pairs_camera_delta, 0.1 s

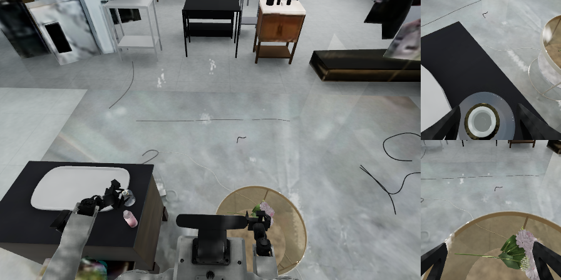R 247 401 1210, 1 -47 88, 100 3 0, 89. L -445 283 1164, 49 -8 87, 79 46 -40, 58. Camera 1464, 0 -66 -75

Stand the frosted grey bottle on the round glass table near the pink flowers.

R: position x=+2 y=+2 z=+1 | L: position x=-2 y=+0 z=+0 rotation rx=-0.2 ry=-0.4 rz=-0.1 grip=-41
